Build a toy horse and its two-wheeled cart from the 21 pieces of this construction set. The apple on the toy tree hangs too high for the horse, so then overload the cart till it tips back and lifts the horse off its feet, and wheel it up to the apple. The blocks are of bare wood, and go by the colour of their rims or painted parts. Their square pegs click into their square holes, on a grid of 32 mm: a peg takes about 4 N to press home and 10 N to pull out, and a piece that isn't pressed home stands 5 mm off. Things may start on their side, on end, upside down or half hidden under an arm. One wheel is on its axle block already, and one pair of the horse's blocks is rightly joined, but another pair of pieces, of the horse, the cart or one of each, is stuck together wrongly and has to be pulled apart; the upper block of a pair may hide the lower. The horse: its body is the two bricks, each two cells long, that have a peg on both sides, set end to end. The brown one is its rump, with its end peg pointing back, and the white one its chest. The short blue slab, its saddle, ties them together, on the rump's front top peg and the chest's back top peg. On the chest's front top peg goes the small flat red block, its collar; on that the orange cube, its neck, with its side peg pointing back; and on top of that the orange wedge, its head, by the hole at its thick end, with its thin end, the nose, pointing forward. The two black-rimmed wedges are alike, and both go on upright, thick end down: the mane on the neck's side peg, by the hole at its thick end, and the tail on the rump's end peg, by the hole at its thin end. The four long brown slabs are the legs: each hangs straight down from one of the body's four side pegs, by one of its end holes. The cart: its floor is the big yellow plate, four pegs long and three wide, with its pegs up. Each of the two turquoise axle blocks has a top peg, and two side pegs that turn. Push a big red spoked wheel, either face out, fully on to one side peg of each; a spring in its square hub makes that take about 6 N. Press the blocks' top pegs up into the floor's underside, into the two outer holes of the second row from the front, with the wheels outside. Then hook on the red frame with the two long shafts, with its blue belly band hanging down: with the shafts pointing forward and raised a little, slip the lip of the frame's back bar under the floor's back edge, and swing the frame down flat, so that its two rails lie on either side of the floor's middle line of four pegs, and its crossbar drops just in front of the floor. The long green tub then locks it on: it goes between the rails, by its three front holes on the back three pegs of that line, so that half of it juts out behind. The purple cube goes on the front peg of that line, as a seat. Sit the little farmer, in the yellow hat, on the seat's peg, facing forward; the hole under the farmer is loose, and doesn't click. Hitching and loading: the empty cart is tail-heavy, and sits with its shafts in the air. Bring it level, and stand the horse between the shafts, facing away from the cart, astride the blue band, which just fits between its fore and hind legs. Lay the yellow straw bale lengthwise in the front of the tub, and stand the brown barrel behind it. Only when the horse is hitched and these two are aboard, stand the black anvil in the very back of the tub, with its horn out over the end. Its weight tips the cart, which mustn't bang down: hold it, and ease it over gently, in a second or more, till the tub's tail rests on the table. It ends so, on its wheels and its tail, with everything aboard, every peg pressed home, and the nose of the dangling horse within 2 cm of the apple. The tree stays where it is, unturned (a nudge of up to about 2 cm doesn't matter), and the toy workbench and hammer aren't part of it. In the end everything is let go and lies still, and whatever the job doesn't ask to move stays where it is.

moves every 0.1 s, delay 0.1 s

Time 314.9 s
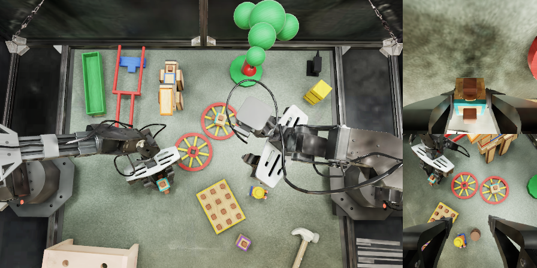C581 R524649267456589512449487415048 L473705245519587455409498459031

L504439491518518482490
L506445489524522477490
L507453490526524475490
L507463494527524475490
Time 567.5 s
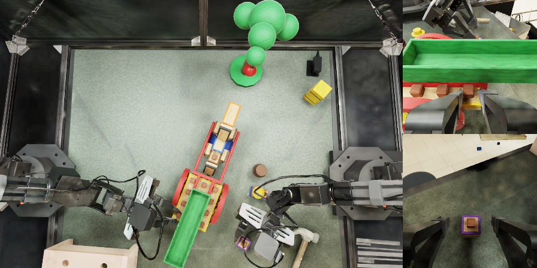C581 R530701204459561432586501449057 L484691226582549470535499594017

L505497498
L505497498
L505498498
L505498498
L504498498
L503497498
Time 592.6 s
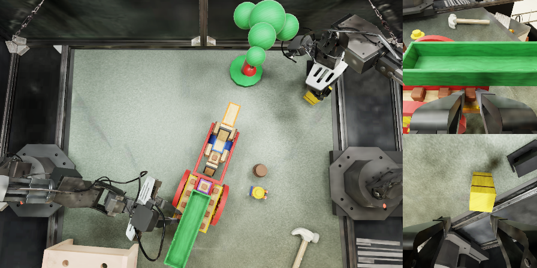C581 R582686310520595476435494424054 L485691225582548470535499594011

R499519516504502497500
R500515508
R501507504
R503503502
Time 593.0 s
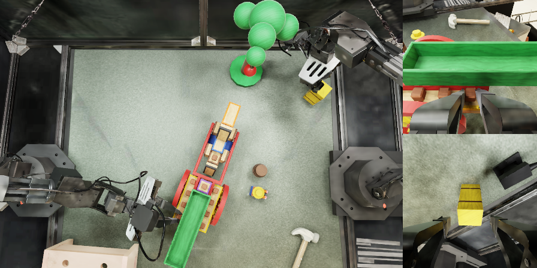C581 R581691315522595479433499426054 L485691225582548470535499594011

R504502502
R503502502
R503502501
R503501501
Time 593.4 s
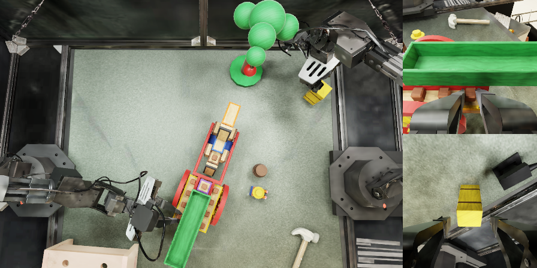C581 R581691315522595479433500426054 L485691225582548470535499594011

hold
R502501500
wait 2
R501506499
R500512500
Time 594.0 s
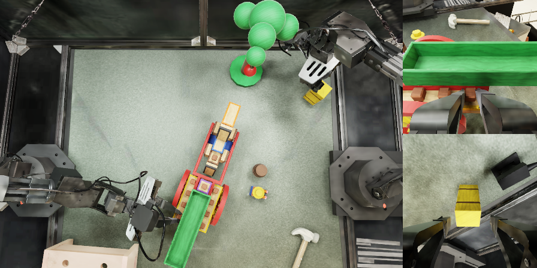C581 R582691315523595480433500426054 L485691225582548470535499594011

R501516500
R501517499
R502517498
R502515498
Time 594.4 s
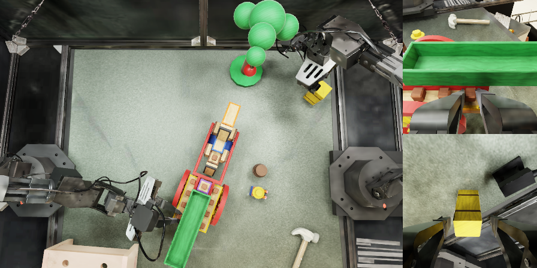C581 R581697316523595480433500426054 L485691225582548470535499594011

R502511499
R502510499
R502509499
R502510498
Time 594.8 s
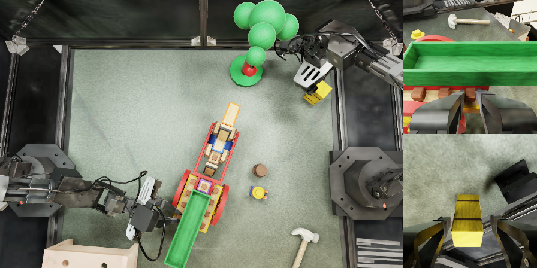C581 R581700316523595480433500426054 L485691225582548470535499594011

R501509498
R502508498
R502506498
R502504498
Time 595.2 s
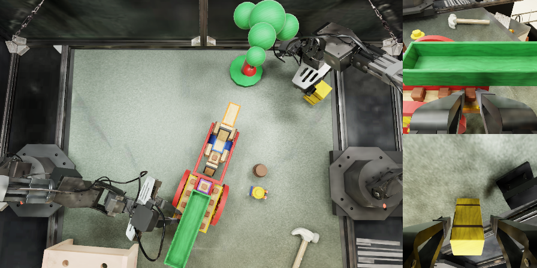C581 R581703316523595480433500426054 L485691225582548470535499594011

R502502498
R502502498
R502501499
hold
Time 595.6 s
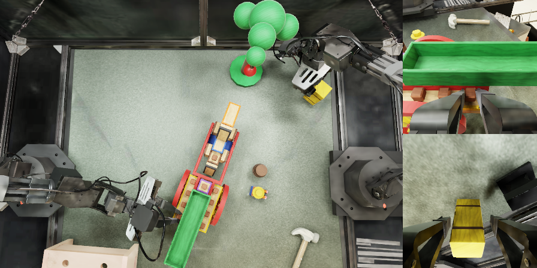C581 R581703315523595480433500426054 L485691225582548470535499594011

hold
hold
R501500500500500499460
R500500500500500499460
R500500500500500500460
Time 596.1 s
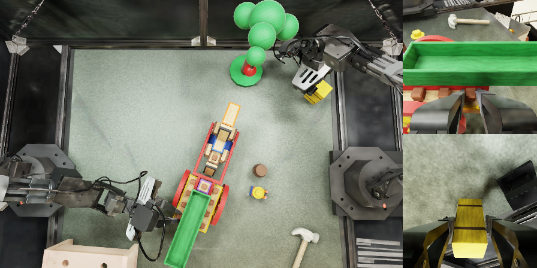C581 R582704315523595480433500426041 L485691225582548470535499594011

R500500500501500500460
R500500500500500500460
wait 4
R500492500
R500483500
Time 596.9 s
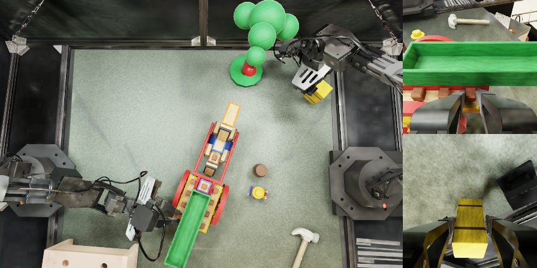C581 R582703315523595479433500426041 L485691225582548470535499594011

R510471501501499500490
R519462504
R529453498502495503490
R535449490500491504490
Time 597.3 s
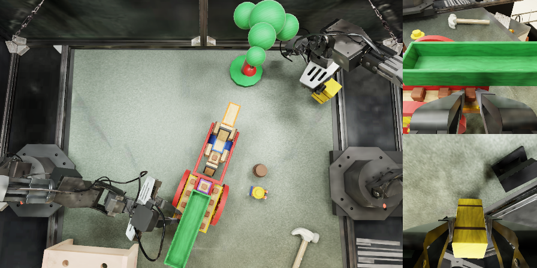C581 R588693314524595479435500424041 L485691225582548470535499594011

R525448473498483507490
R512449461497476510490
R492456453495470514490
R478464449493466517490
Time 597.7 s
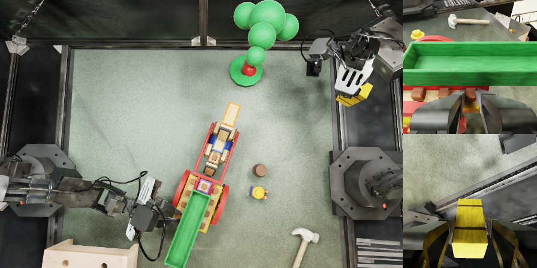C581 R595676303519597482458491410041 L485691225582548470535499594011

R465473449491463519490
R460479451491463520490
R456484451490464521490
R453486451489465522490
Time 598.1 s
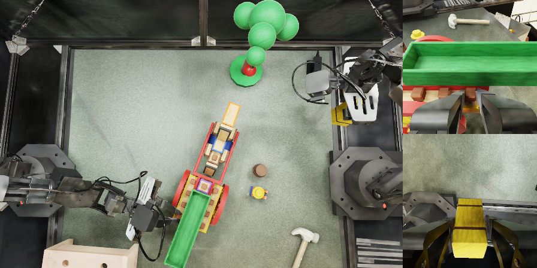C581 R584668288507597479499479402041 L485691225582548470535499594011

R449486451488466523490
R447486449486466523490
R444485448485468525490
R441483448485469526490
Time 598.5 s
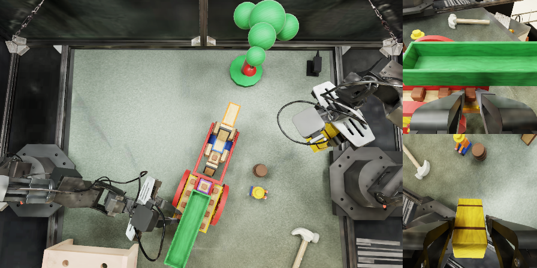C581 R566664269491592462551471419041 L485691225582548470535499594011

R439483448484472526490
R438482447484474525490
R437482448482478524490
R437482448481481523490
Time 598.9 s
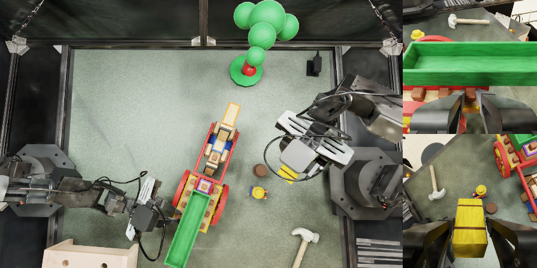C581 R547660253482579442581478446041 L485691225582548470535499594011

R435483449481485523490
R435484450480487522490
R432489453480491520490
R430492456480494519490
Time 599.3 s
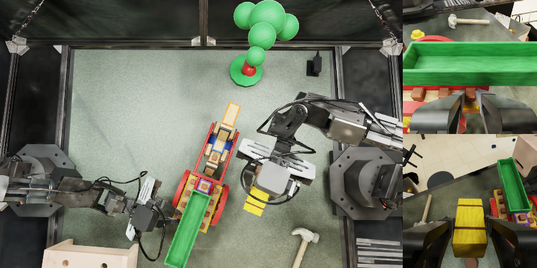C581 R526657237476559423593491465041 L485691225582548470535499594011

R428502464480499516490
R428509471481502514490
R441517489485504510490
R454520502489504507490
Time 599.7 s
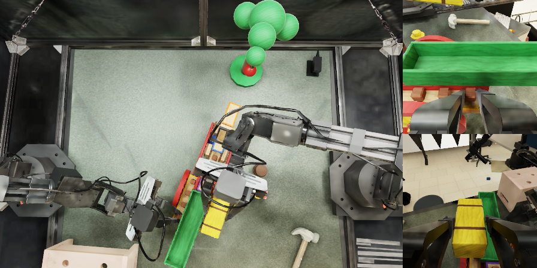C581 R503663228469538413594498466041 L485691225582548470535499594011

R473520505493503504490
R485519504496502503490
R492508502498502503490
R495499500499501502490
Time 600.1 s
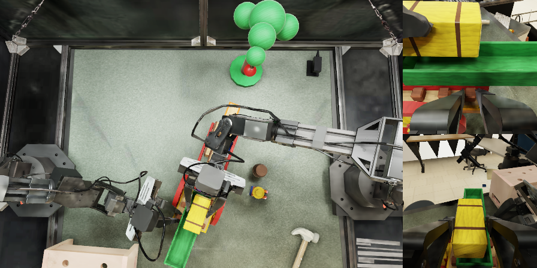C581 R497672230467534412594499465041 L485691225582548470535499594011

R497495500
R497494500
R497494499
R497493500
R497493500
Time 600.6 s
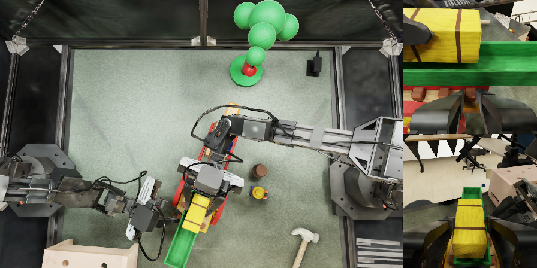C581 R497672230466534412593499464041 L485691225582548470535499594011

R498494500
R498496500
R499496499
R499497499
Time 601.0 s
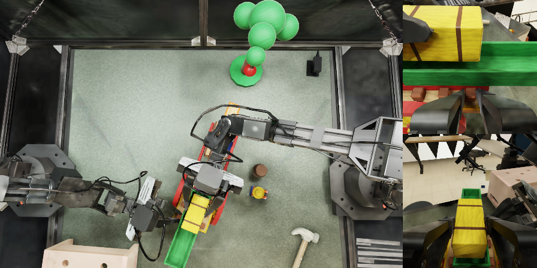C581 R496671230466532412593500464041 L485691225582548470535499594011

hold
hold
R499497500499500501490
R498495500499499501490
R499498500
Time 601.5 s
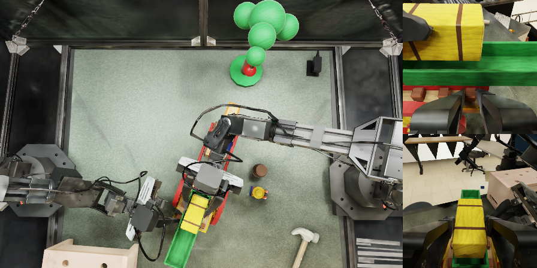C581 R496670230466531411593500464041 L485691225582548470535499594011

R500503500
R500506500
R500507500
R500507500
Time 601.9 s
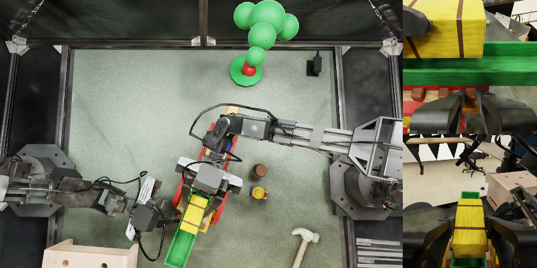C581 R496669230466531411594501465041 L485691225582548470535499594011

R501506500
R501505500
R501505500
R501506500
R501506500
R501505500
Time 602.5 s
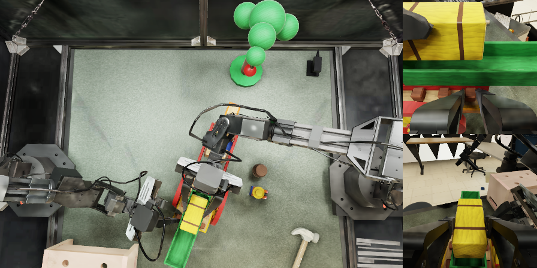C581 R496670230466531411594501465041 L485691225582548470535499594011

R501503500
R501502500
hold
hold
hold
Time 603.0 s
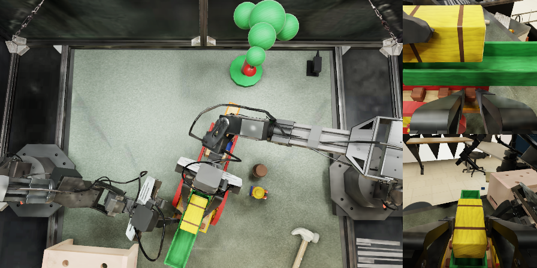C581 R496671230466531411594501465041 L485691225582548470535499594011

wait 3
R500504501
R500506500
R500506500
R500507501
R499506500
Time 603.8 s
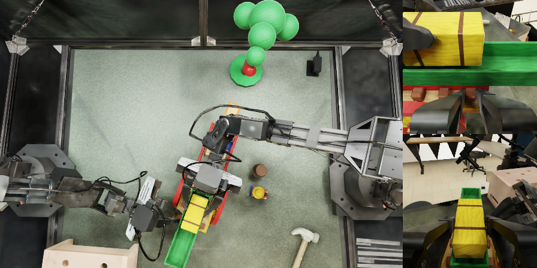C581 R496673230467531411594500465041 L485691225582548470535499594011

R500506500
R500507500
R500507500
R500506499
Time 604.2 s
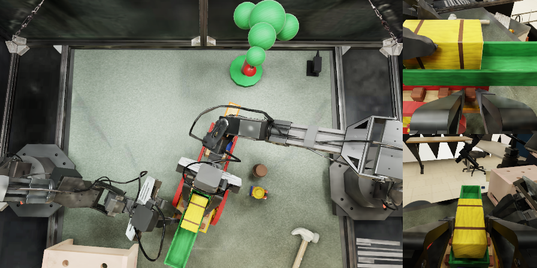C581 R496675230466531411594500465041 L485691225582548470535499594011

R500506500
R500507500
R499506500
R500506499
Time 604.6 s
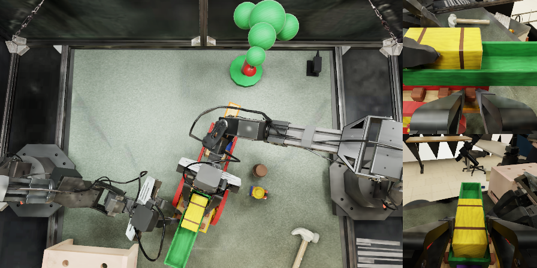C581 R496677230466531411594500465041 L485691225582548470535499594011

R500504499
R500505500
R500505499
R501505499
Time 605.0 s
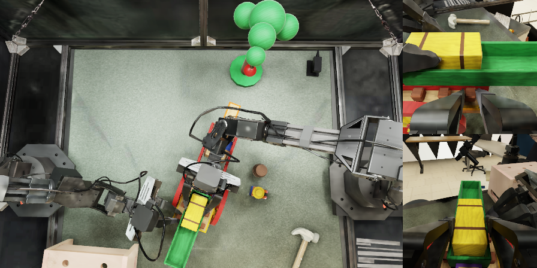C581 R496678230466531411594501465041 L485691225582548470535499594011

R501506499
R501506500
R500500500500500500490
hold
